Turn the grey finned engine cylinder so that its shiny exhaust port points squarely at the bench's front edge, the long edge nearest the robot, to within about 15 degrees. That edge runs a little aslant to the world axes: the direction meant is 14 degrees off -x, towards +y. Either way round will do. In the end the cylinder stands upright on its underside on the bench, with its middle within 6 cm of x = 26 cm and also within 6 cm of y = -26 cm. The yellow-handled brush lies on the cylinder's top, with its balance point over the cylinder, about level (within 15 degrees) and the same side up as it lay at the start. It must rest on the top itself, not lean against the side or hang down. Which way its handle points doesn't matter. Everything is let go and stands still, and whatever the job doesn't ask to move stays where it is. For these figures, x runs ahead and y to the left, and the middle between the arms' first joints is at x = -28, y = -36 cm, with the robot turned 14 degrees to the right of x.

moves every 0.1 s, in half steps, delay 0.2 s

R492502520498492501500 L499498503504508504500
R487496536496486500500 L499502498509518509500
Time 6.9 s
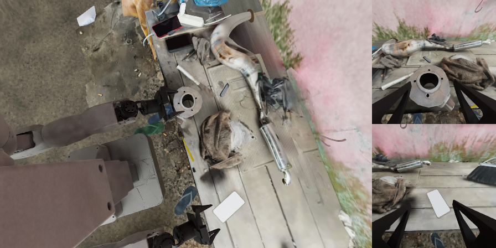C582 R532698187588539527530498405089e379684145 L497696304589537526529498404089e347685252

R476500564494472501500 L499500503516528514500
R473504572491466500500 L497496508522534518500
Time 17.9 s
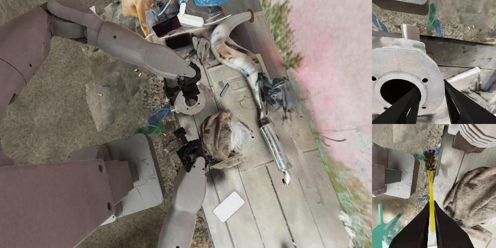C582 R505710254485597517585504552009e481674143 L505718321497600502463497593045e405643354

R518478513502492499491e536474504 L513502494
R514486511502494499491e536472500 L512504492e512486505
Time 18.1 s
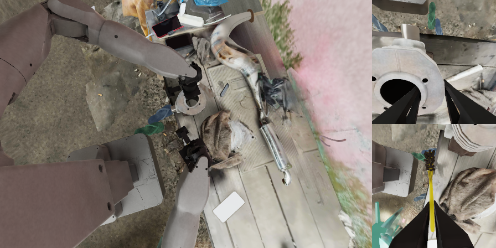C582 R508706255487598518583501555009e484672144 L505718321498600501463498593045e406642355

R518490504 L511502490e512486505
R517492498 L514492493
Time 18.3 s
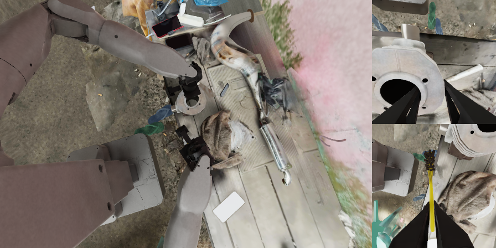C582 R506705257484597518581502559009e487670144 L506719321498600501464498593045e406641355

R509498496 L507498492
R505498497 L505498493
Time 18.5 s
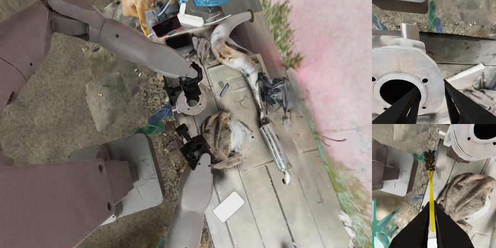C582 R508704257486597518581501558009e488669145 L506719321498600501464498593045e407640355

R504498498 L506498490
R504498498 L505498493
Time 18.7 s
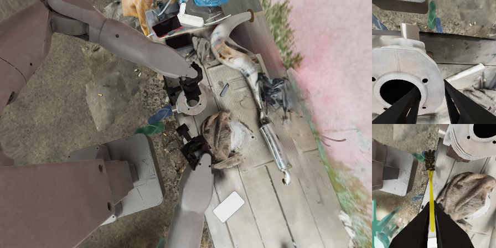C582 R508704257486597518581501558009e488669144 L506719321498600501464498593045e407640355

R504498498 L505498493
L507498492
L507498492
L505498493
L505500493
L502500495499500498521
R501500502 L500500500500500500521
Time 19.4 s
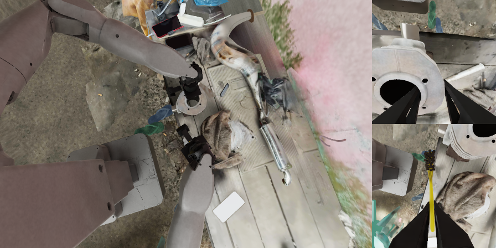C582 R508704257486597518581501558009e488669144 L506719321498600501464498593045e407640356

R500500504 L502482499500500500520
R499500507e518484500 L502464499
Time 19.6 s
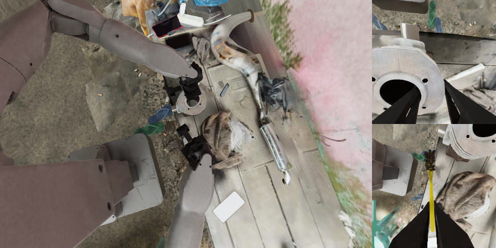C582 R509704257486597518582501558009e488669144 L506719321499600501464498593063e407640356

R496500511e521482501 L500426504496492497500e497450526
R501494511 L496394511494484496500e487434536
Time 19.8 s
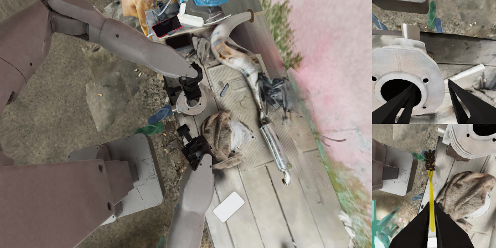C582 R508704258485597518581502558009e490668144 L506716319498600499463500593065e407638356

R505494520 L496392536491468496500
R499498530 L488420544488460495500
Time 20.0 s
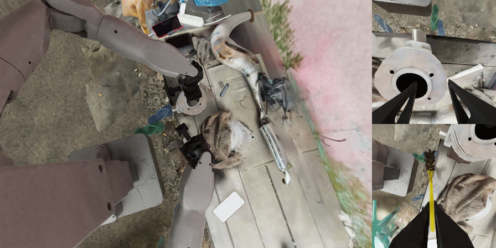C582 R508704258485597518581502558009e491667145 L505706319498600496457503590065e406633360

R496498547 L466454548485458496500
R488496562500496500491e522488554 L447476555484458499500
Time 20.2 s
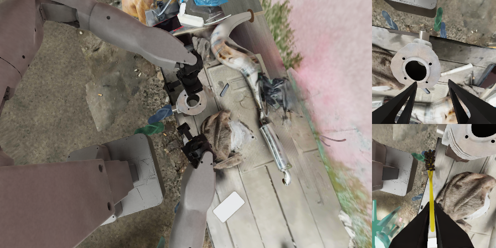C582 R510704259486597518582502557009e492667146 L506698323502600493447507584065e402629362

R488498582e525484572 L432486570487460500500
R498490559 L450492556493476499500
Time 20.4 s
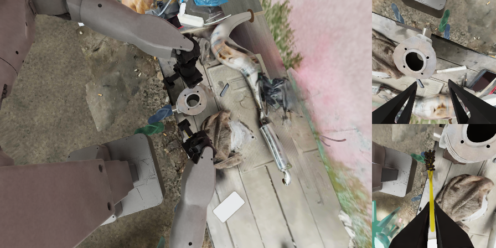C582 R508705265486598517581502558009e493666151 L501696327504599486435513575065e396624364

R498488568504496498491 L447492560493476499500
R496498542 L463494538493480499500
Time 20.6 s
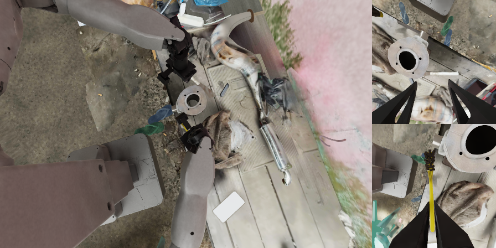C582 R508705272485597517581502559009e495665157 L494696335505599484428514567065e389619366

R495506570500496500491 L448496553491480500500
R491504554 L453498553496484500500
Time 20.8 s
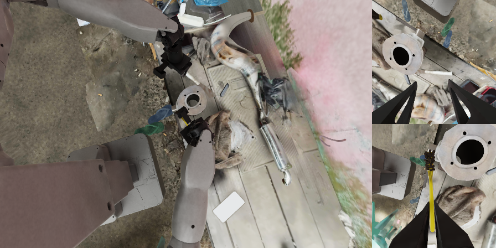C582 R508705276485597517581502559009e495665161 L492694337508598480423519561065e384615367

R484500584502494499491 L437498570494478501500
R488498560e506486553 L450498556496482500500
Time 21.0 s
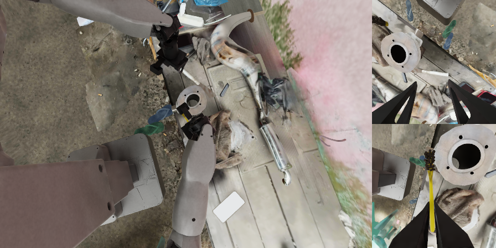C582 R507706283485597517580502560009e495665168 L486694343510597477419521555065e377610368

R496510558499496498491e505486555 L447498555494484501500
R492514564500494500491 L443500564496484500500
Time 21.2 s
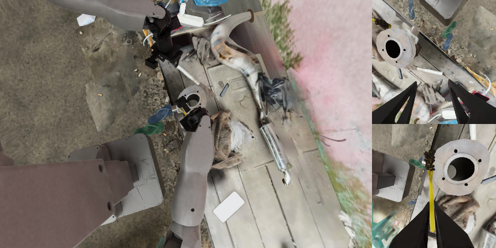C582 R507707288485597517579501561009e495664172 L483693347512596476417523550065e373606368

R496522555 L448502553496486500500
R487520545500496500491 L456502542498490501500
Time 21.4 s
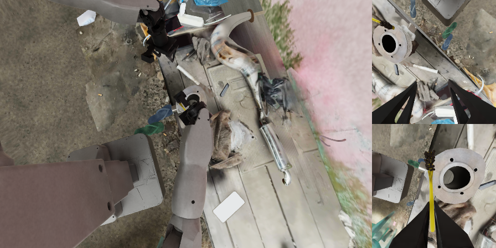C582 R507708292485598516578502562009e495663178 L479693352514596475414525545065e369602368

R488518521 L483498520
R493518508 L496498504
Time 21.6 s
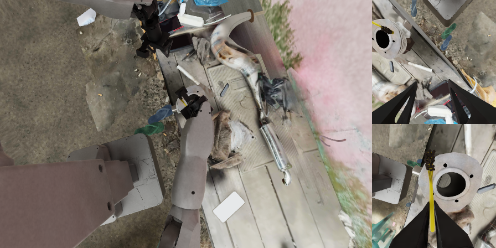C582 R506709298484597517577502563009e494663183 L473694358514596476412524542065e366598368

R502518499
R499516498
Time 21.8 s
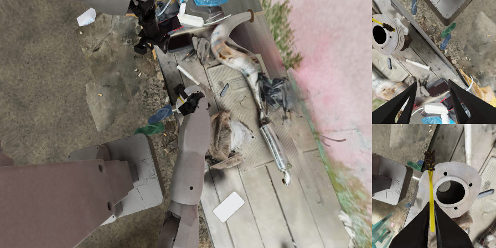C582 R505711299485597516577501564009e493664184 L473693360515596476412524541065e365597367

R496510500
R496506502
